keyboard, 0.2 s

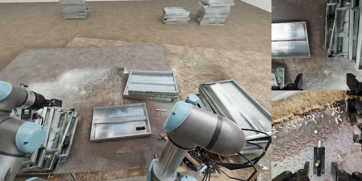R 361 949 544, 0 100 0, -25 0 -97, 47. L -439 551 420, -2 87 49, -100 1 -7, 88. Camera 1001, 0 72 69, 100 0 0

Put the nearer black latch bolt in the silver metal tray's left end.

R> f11 x1
